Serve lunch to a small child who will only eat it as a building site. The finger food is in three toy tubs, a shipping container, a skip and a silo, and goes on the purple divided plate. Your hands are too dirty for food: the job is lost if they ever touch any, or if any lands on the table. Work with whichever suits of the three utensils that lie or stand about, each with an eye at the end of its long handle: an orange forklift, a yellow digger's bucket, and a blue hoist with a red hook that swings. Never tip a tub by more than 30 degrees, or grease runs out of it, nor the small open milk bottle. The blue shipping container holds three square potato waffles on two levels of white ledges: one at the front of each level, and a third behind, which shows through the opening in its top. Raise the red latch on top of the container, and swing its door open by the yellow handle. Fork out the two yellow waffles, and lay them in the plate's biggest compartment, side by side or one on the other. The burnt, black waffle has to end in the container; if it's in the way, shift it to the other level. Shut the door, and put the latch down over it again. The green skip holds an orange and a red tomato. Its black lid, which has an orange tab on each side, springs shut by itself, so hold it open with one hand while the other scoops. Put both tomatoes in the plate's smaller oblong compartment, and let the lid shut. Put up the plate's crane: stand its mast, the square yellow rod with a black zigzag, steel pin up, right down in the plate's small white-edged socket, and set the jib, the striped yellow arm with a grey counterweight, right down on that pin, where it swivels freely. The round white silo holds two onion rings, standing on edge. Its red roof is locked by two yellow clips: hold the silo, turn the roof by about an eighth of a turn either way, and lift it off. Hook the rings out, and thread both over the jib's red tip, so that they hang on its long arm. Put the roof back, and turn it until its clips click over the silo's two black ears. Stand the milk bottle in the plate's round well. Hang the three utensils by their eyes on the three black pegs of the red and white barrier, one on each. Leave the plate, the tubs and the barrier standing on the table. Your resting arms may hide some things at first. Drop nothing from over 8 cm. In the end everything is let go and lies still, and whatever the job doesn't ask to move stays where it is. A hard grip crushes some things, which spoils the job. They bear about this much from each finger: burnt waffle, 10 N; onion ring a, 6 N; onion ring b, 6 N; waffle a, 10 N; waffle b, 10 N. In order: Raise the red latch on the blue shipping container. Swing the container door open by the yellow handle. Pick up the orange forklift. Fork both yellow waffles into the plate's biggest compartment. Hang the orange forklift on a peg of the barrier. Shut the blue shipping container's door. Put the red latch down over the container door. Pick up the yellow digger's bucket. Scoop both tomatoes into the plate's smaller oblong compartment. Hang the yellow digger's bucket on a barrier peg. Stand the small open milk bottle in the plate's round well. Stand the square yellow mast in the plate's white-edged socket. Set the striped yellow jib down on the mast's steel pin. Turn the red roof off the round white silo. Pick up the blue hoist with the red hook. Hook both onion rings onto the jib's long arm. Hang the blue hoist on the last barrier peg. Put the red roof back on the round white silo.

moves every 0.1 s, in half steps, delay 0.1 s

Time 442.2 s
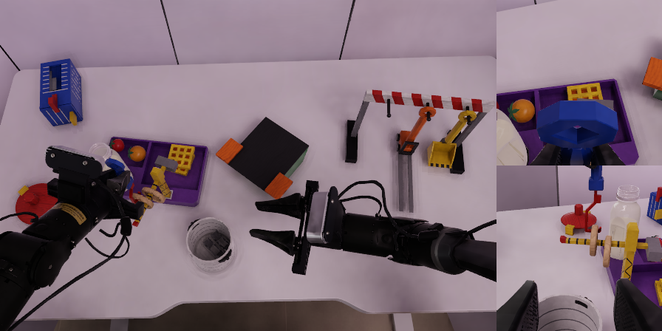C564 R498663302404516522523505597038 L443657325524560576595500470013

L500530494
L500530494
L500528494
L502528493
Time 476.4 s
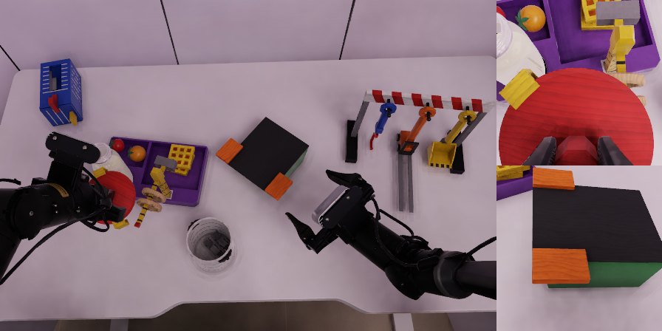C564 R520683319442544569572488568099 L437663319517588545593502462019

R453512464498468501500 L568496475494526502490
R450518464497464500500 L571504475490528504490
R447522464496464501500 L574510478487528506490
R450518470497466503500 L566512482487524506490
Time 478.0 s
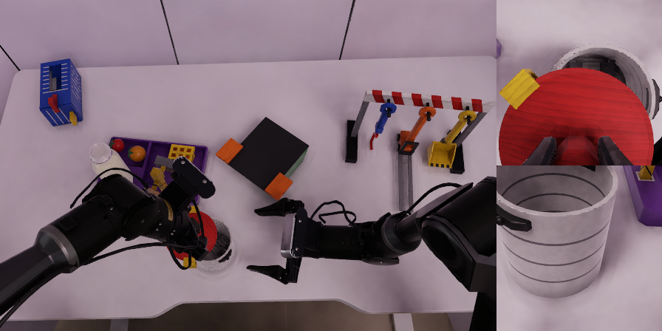C564 R497698304410540514515500599099 L470676307521596517570497429019

R489516499497488505500 L498500504
R490514498495490504500 L498500504
R489514499495490504500 L498498504
R489516499494490505500 L498498504
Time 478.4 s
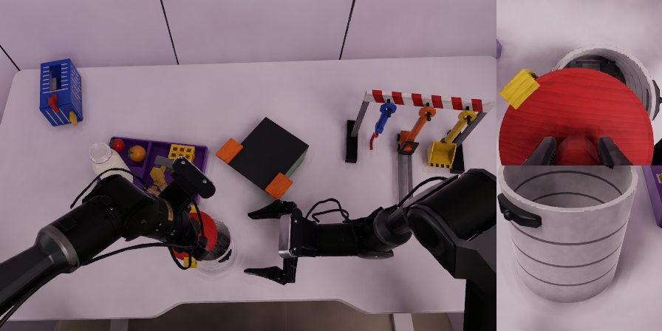C564 R495701303408538508509501600099 L470676307521596517570497429019

R489518499494490505500 L498498504
R492516499495492504500 L498498504
R496510501497494503500 L498498504
R497506503 L498498504
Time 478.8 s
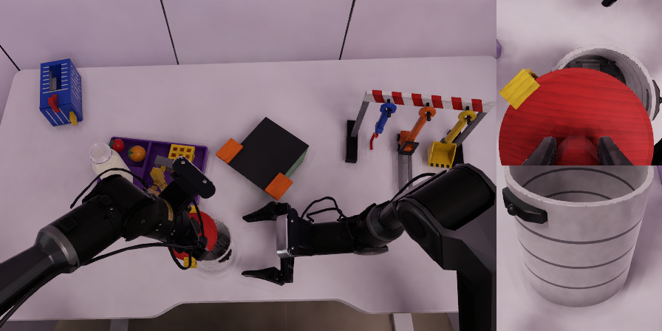C564 R493703303407536503504503600099 L470676307521596517570497429019

R500504503 L498498504
R500506503 L498498504
R500506503
R501506504
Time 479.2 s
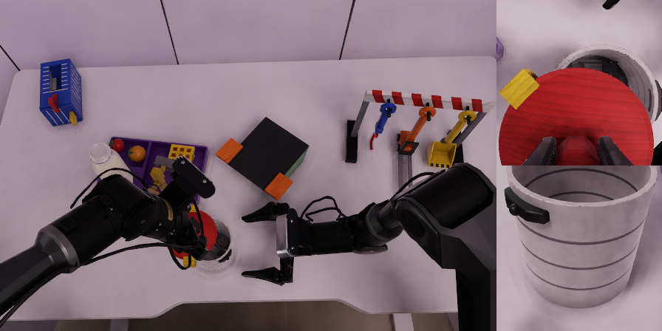C564 R493703303407536502503503600099 L470676308521596518570498429019

R501504504
R501504504
R500504503
R500504503
R500504503
R500504503
R498504504
R500504503
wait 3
L500514500
L500528500
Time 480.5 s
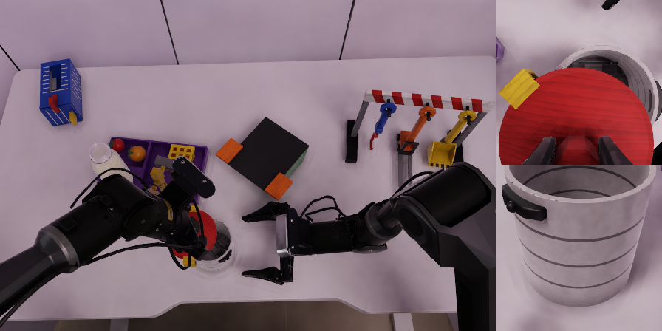C564 R493703303407536502503504600099 L470677308522596519570498429019

L504536499
L509536498
L517524498
L523514496
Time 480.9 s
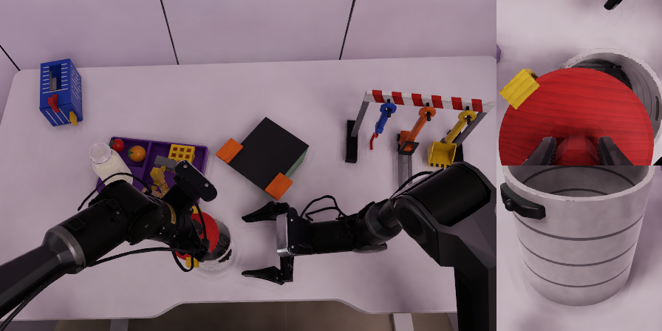C564 R493703303407536502503504600099 L471681308521596519570498429019

L523508496
L517504498
L518500500
L523498501
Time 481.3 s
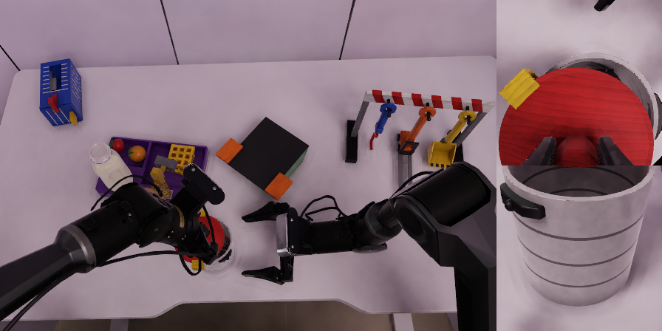C564 R493703303407536502503504600099 L473682307521596518570498429019

L525496502
L524498500
L517498501
L511500501
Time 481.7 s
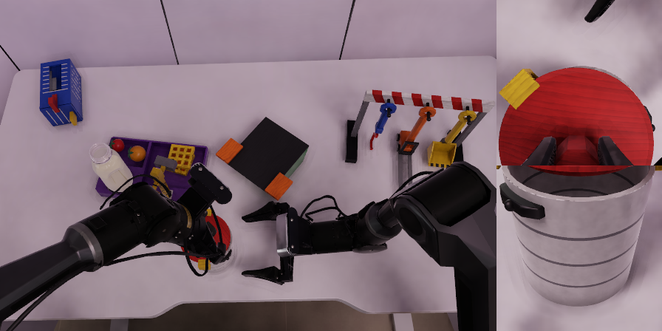C564 R493703303407536502503504600099 L476682307521596518570498429019

L508498501
L507498499
L507498499
L506500500
L506498500
L506498500
L506500500
L506500500
L506498500
L506498500
L506500500
L506500500
L506498500
L506498500
L506500500
L504500499
L506500500
L506500500
L506500500
L506498500
L504500499
L504500499
L504500499
L506500498
L506500498
L506500498
L504500499
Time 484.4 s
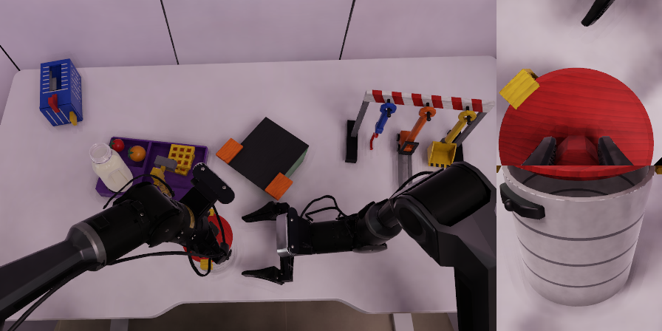C564 R493703303407536502503504600099 L476682307521596518570498429020

L504506499
L504512499
L503514500
L502518499
L499520496
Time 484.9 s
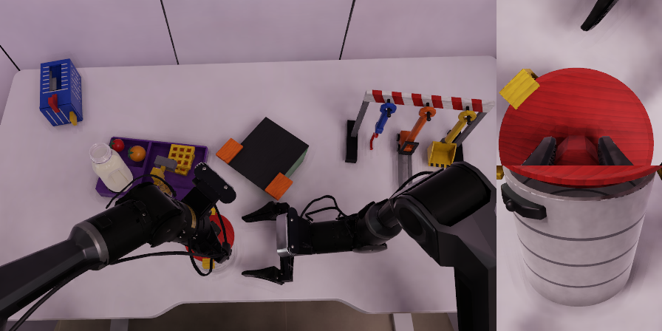C564 R493703303407536502503504600099 L477683308522596519570498429020

L499520496
L497516497
L497510497
L496508495
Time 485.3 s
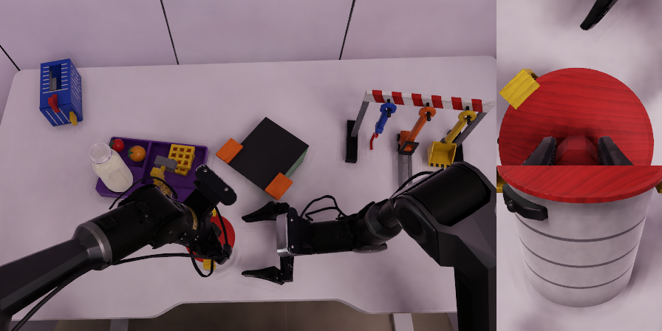C564 R493703303407536502503504600099 L477685308522596519570498429020

L496506495
L496506495
L496506495
L496506495
L497506497
L497506497
L497506497
L497506497
L497504497
L497506497
L497504497
L497504497
L497504497
L497504497
L497504497
L497504497
L497504497
L497504497
L497504497
R479508503 L499504498
R457516503 L499504498
R446520502 L499504498
R448520501 L499504498
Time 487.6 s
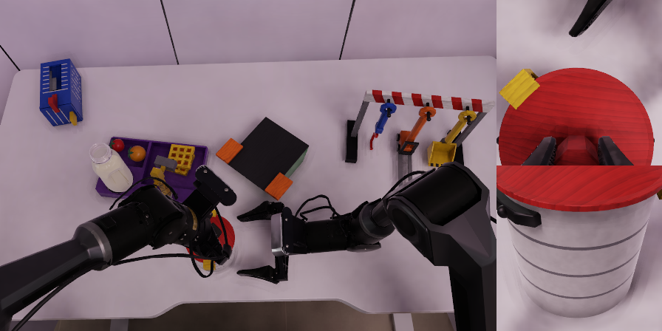C564 R487705303406535501502503600099 L477685308521596519570498429020

R457520503 L499504498
R464518505 L499504498
R473516505 L497504497
R477512504 L499504498
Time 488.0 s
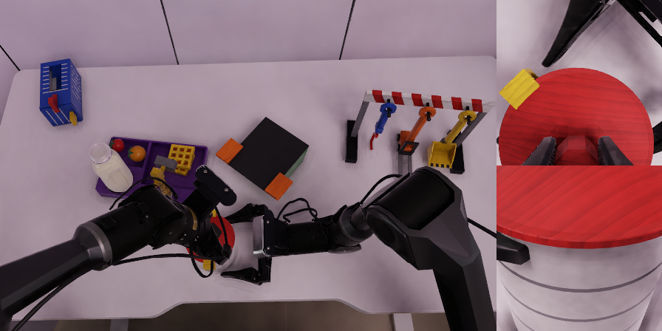C564 R482707304406535501502503600099 L477685308521596519570498429020

R486510502 L499504498
R486510502 L499504498
R486510502 L499504498
R483510502 L499504498
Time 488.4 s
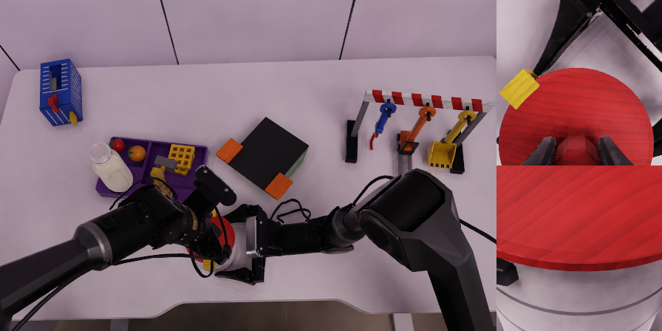C564 R479708304406535501502503600099 L477685308521596519570498429020

R483510502 L499504498
R489510502 L499504498
R494508502 L499504498
R497506503499504498492 L499504498
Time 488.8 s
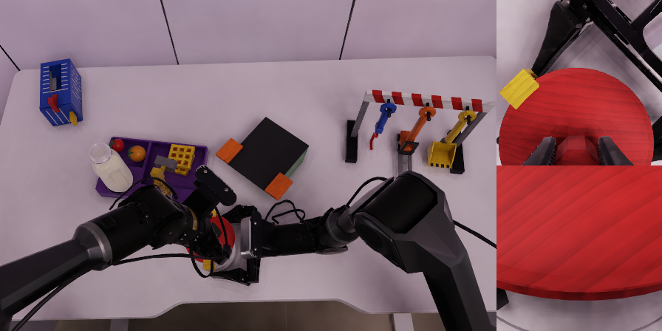C564 R477709304406535501502504600099 L477685308521596519570498429020

R497504503499504498492 L499504498
R498504501499502498485 L499504498
R497502500500502500485 L499504498
R498502501500502500485 L499504498
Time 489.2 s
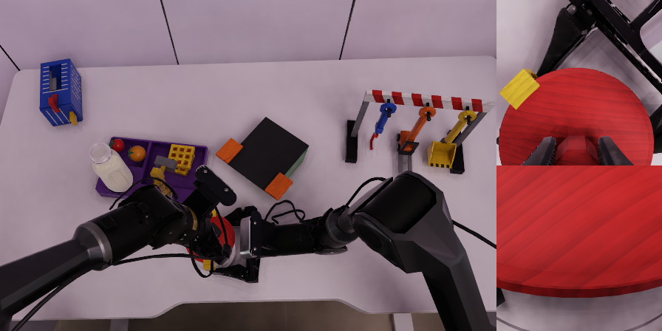C564 R477709304406535501503504600085 L477685308522596519570498429020

R498502501500502500485 L499504498
R498502501499502498492 L499504498
R497502500499502498492 L499504498
R497502500499502498492 L499504498
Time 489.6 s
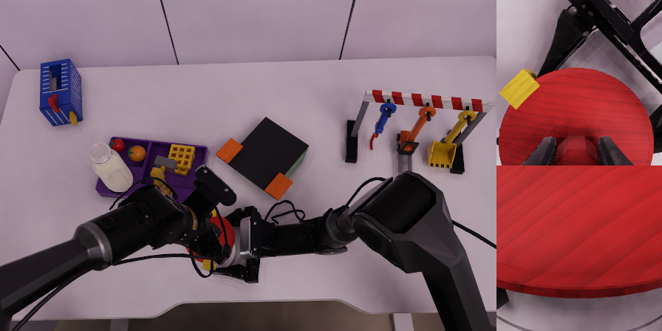C564 R477709304406535501503504600085 L477685308521596519570499429020

L499502498
hold
L499504498
L499504498
L499504498
L499504498
L499504498
L500506497499492498490
L500510497499486498490
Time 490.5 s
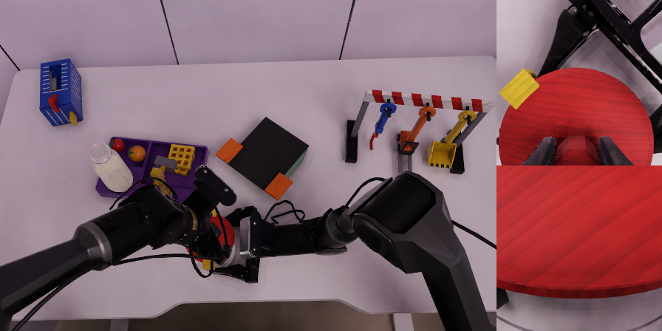C564 R477709304406535501503504600085 L477685308521596519570499429020

L500510497499476498490
L500508497497472500490
L502508496497468500490
L502508496497466500490
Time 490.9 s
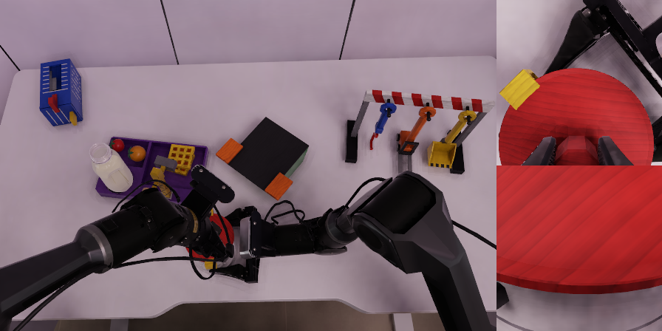C564 R477709304406535502503504600085 L476685309519596523579499439020

L502508496497466500490
L502508496497466500490
L502508496494466500490
L502508496494466500490
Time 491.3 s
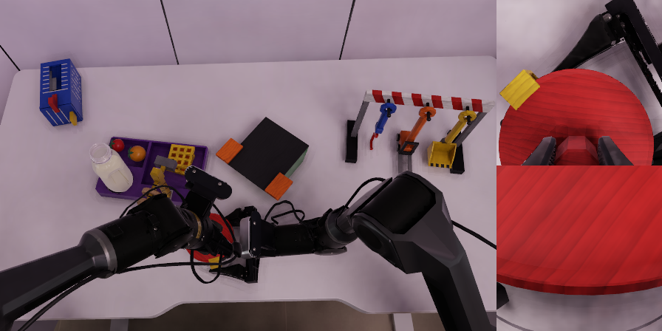C564 R477709304406535502503504600085 L476685309515595526589499454020

L502508496494466500490
L503508495496464501490
L502508496494464500490
L500508494494462500490
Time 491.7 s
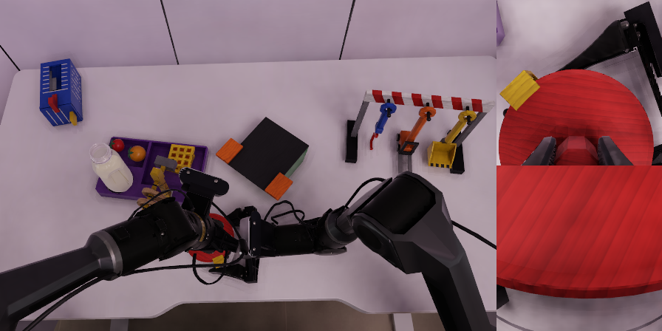C564 R477709304406535502503504600085 L476685309511595528594499467020

L500508494494462500490
L500508494494462500490
L502508493494462500490
L503508495494460500490
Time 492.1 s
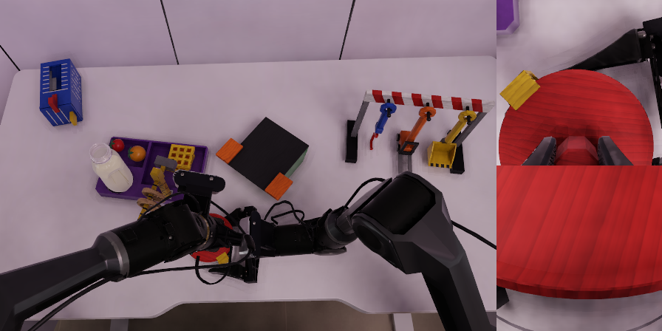C564 R477709304406535502504504600085 L475685309507595530598498483020

L502508496494460500490
L502508496496460498490
L503508495496470498490
L503508495496480498490
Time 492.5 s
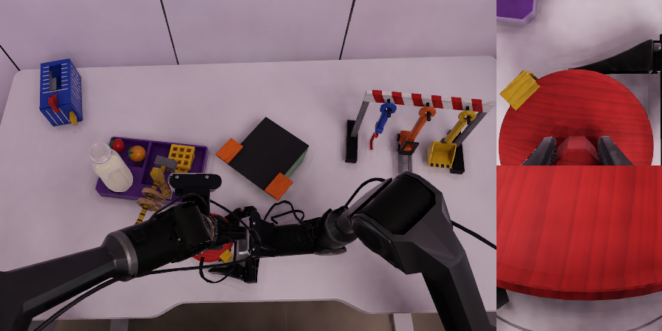C564 R477709304406535502504504600085 L475685309502595531600498499020

L503508495496488498490
L505508493496490498490
L505508493496490498490
L505508493496490498490
L503508495496490498490
L505508496496490498490
L505508493496490498490
L505508493496490498490
L503504497497494500490
L502500499500500500490
L502500499500500500526
L502502499500498500526
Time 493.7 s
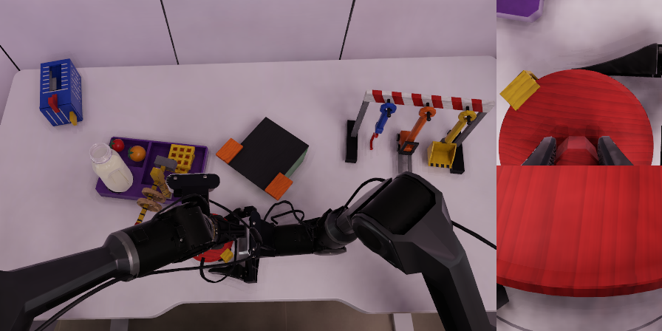C564 R477709304406535502504504600085 L475685309501595531600498500024

L503502497499498498520
L506496500
L506492500
L504492502
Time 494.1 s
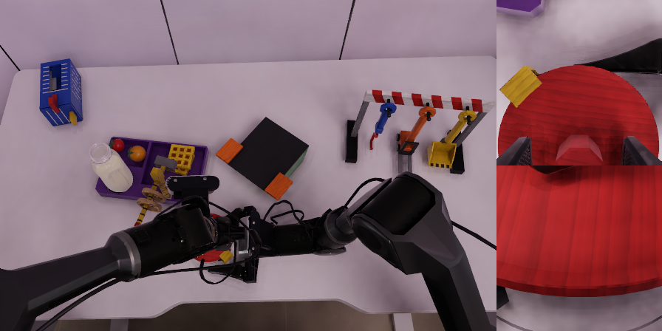C564 R477709304406535502504505600085 L474686308501595530600499500044

L504492502
L504470502
L504448502
L504428502
L504414502
L504434502
L504458499
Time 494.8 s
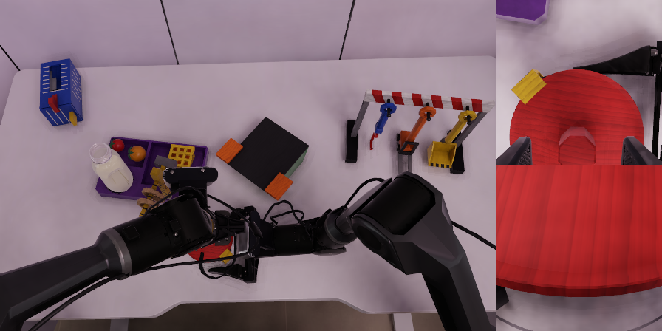C564 R477709304406535502504504600085 L474677309501595530600499501044

R500500497500500500516 L504474499
R500500497500500500516 L504478499
R499498498501500502510 L506478500
R497492497 L506478500
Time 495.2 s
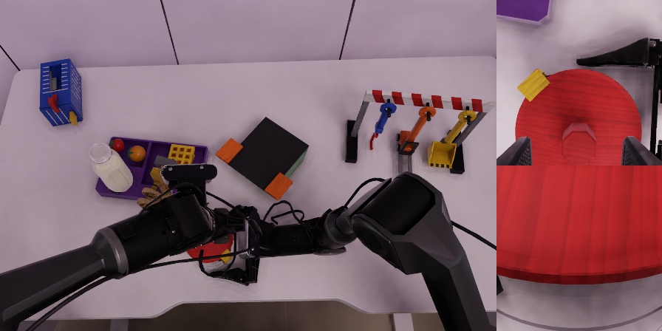C564 R477710304407538502504504600099 L474677309500596529600499501044

R496490498 L506478500
R496490498 L506478500
R519482497 L506482500
R540476497 L504490499
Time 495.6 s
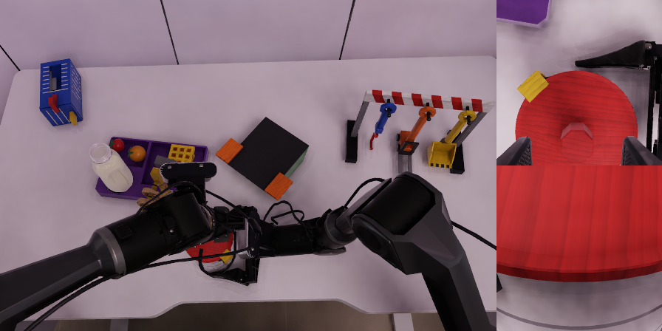C564 R479711303408539502505505600099 L475675309502595530600498501044

R550468496 L503496500
R547460502502498509500
R537458500504496510500
R523464496504496510500
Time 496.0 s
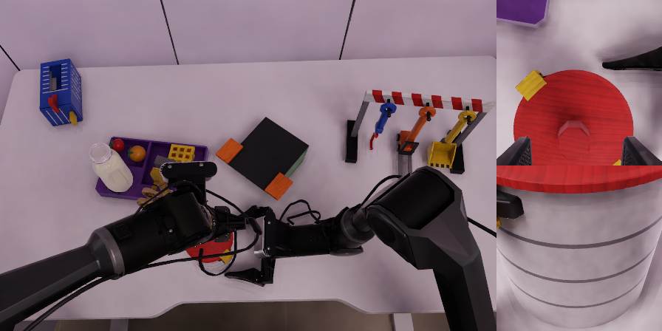C564 R487709304408540503506506600099 L475675309502595530600498501044

R517466495504496510500
R516466497504496510500
R514468498506498510500
R513468497505498509500
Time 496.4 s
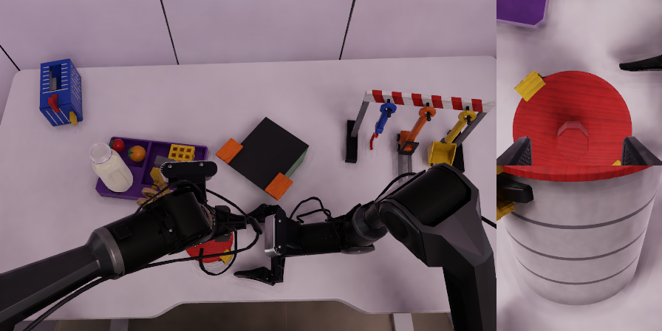C564 R491707304408540503505506600099 L475674309502595530600498501044

R513470497504498510500
R511470498504496510500
R511470498504496510500
R506472498504496510500
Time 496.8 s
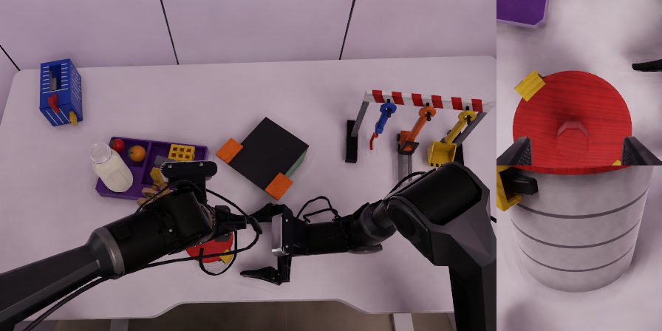C564 R493706304408540502505506600099 L475674309502595530600498501044

R500472497504498510500
R497474497504498510500
R496474498504498510500
R496476498504498510500
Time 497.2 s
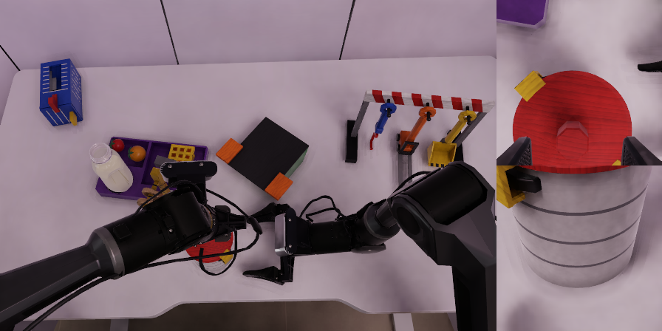C564 R494706303408540502505506600099 L475674309502595530600498501044

R496476498504498510500
R496476498504498510500
R496476498504498510500
R496476498504498510500
R496480498504498507500
R497488500502498506500
R499494498
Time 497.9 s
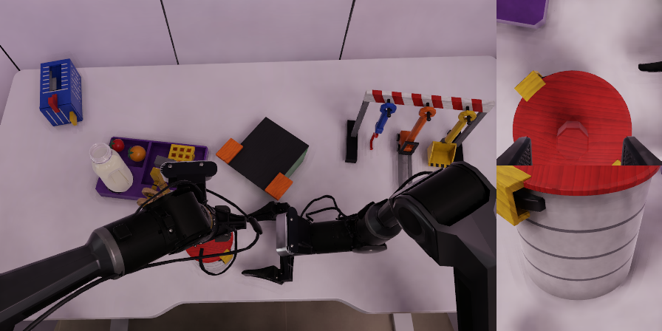C564 R493703303407536502504505600099 L475674309502595530600498501044

hold
hold
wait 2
R506484500505506493500 L475488487502508499500
R511470504509512489500 L451476474502516499500
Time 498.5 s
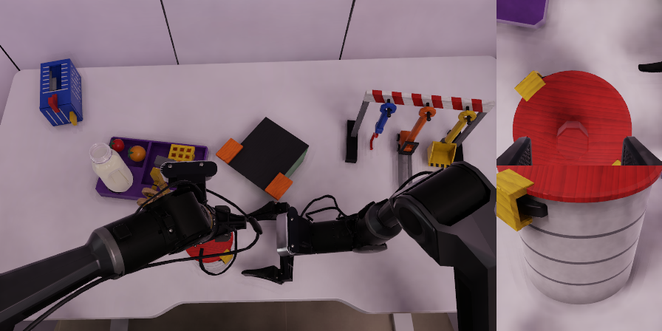C564 R493702303407536502504504600099 L475674308503595531600497500044

R511474504508510488500 L451480474500514500500
R510476505508512488500 L442482474502514499500
R512472505508516485500 L434480470505516496500
R512468505508518485500 L427476465507518496500
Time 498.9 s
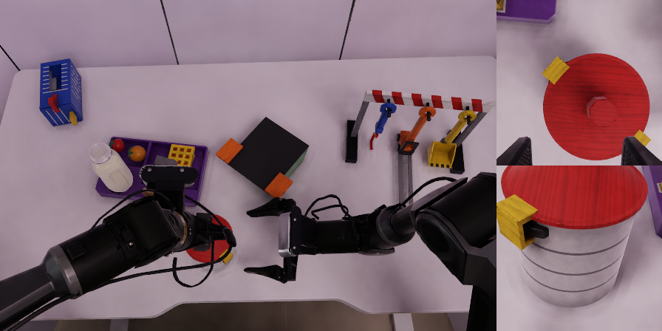C564 R496695304410542511510495599099 L465667303510594533599494488044

R517460507510522484500 L424474465510516494500
R519450507509526486500 L425474462515514492500
R522446507509528486500 L426474464516514491500
R526438509508532488500 L428476467521510490500
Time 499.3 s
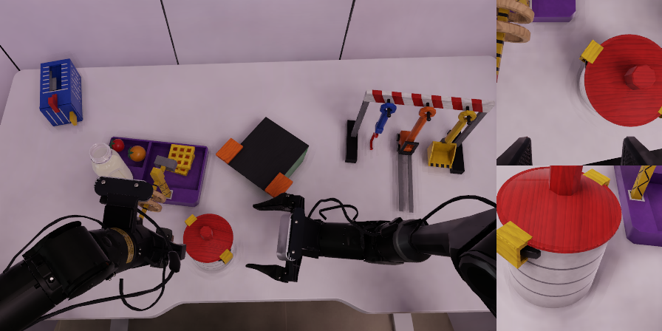C564 R498687304414546523520487597099 L455661298518590539597490480044

R529432509505534490500 L433478469523508490500
R531434508503534495500 L440480471523506490500
R531432508499534498500 L445482474525502492500
R532430506496536501500 L448482474526498493500
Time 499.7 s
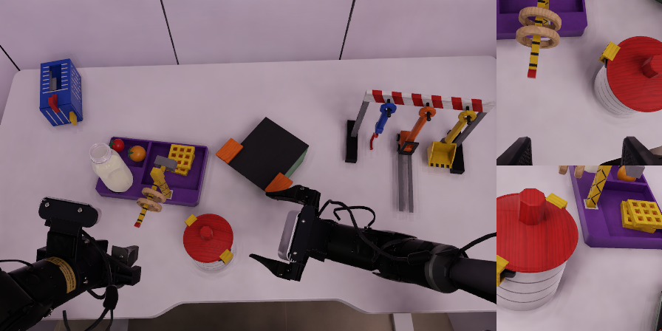C564 R502673305422546542537480591099 L443654292527580554595485474044

R531430505493536504500 L452486476524496495500
R538432501488534505500 L450486480526492496500
R543430497486534505500 L450486483528488499500
R541434496484530506500 L456488486525488502500
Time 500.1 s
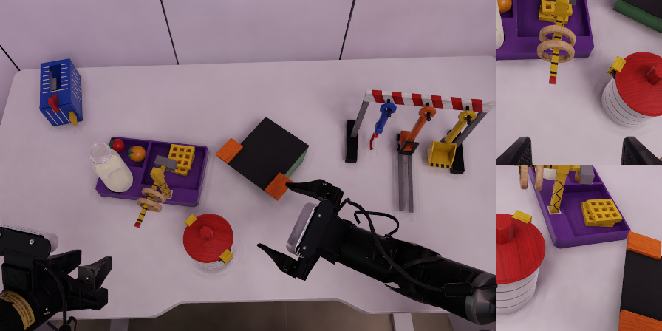C564 R508663304429546553551483584099 L435651289527571565596486476044

R549440489483530507500 L466488485525488504500
R557446480481528506500 L470484487525488502500
R560450477481528506500 L467484489527486503500
R567460473483526505500 L467486489522482504500
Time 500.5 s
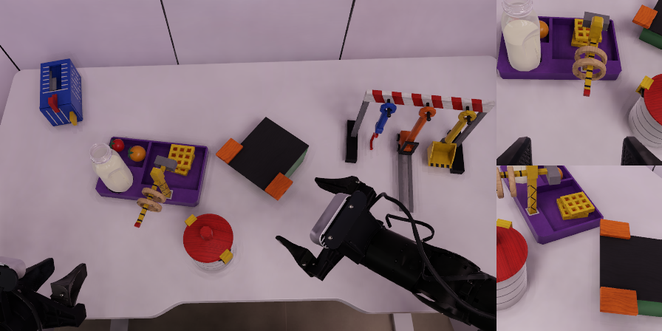C564 R517654301436549559564493576099 L430648285522560577597489480044

R573470471484524503500 L464488489521478508500
R574476467483520502500 L462488490519478510500
R575486461483518502500 L471492491515480508500
R577494457487516501500 L474494491512480508500
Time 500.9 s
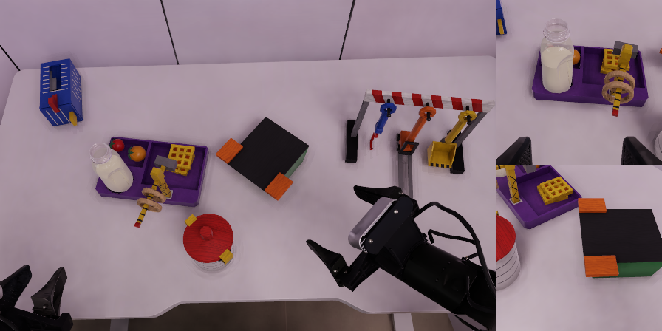C564 R529649296442552562573499569099 L424644283510551586600495491044

R578500458490516501500 L475496493511480509500
R579508457490516501500 L483500496505488506500
R578512456490518501500 L493506501501494502500
R581514456489518502500 L498508504
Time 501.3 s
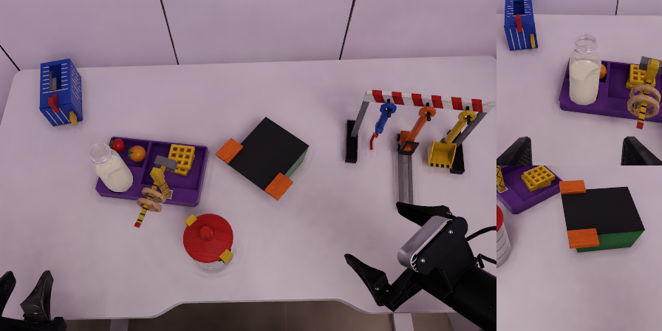C564 R542647289446552566578501562099 L421643281501547588600499499044

R554512471491514502500 L498508504
R528510486494508500500 L498508504
R509506495 L498508504
R503504497 L498506504
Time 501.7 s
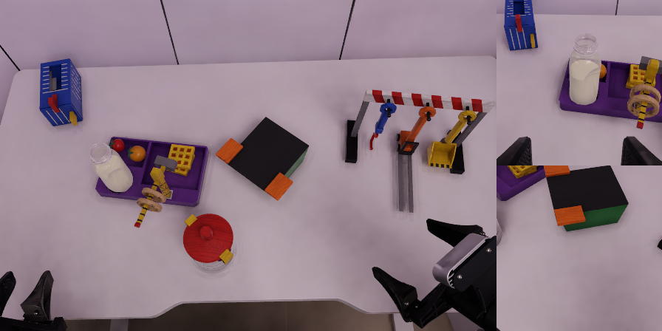C564 R548648285449553568581504558099 L421643282501547588600499499044

R503502497 L500504503
R503502497
R503502497
R503502497
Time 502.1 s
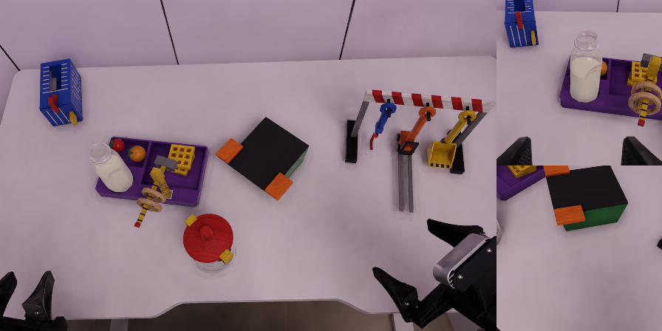C564 R548649285449553567581504558099 L421644282501548588600499500044

hold
hold
R527500485500514503500 L498498504
R551502474498522504500 L498496504501500502500
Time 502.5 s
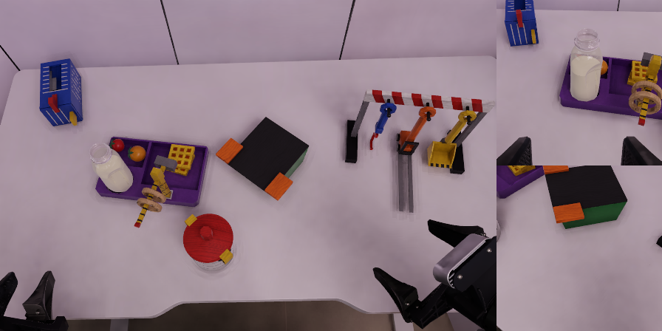C564 R550648285451553569583504556099 L421644282500548588600499500044

R542502472500520503500 L498496504
R530506468498516501500 L498496504
R536504468503520503500 L498498504
R545504469501526504500 L498498504
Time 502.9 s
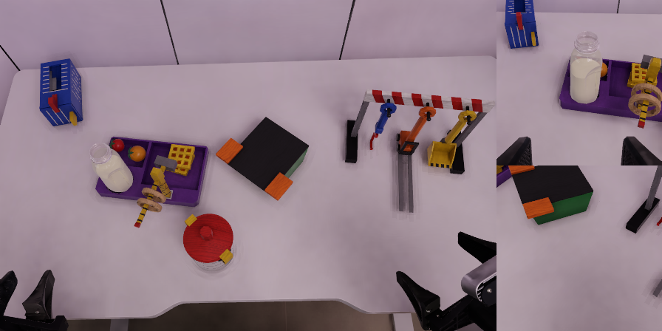C564 R557649281460551576590505544099 L421644282500547588600499500044

R540506473500526503500
R534506478500526503500
R530502482500526503500
R527500485500522503500
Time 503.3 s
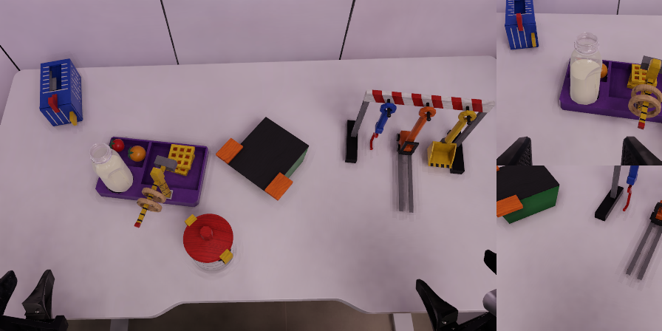C564 R564650277473550583596505528099 L421643282501547588600499500044

R519498486500518503500
R511494491500512503500
R511492491500512503500
R511492491503514503500
